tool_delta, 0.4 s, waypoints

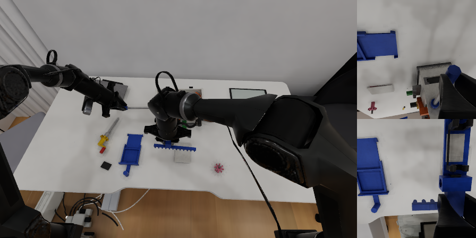R -33 546 265, -1 100 3, 100 1 -10, 20. L -225 566 426, 48 87 13, -1 -15 99, 14. Camera 684, 0 84 54, 100 0 0

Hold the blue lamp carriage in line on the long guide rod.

R573533479500512492480 L500500500500500500486
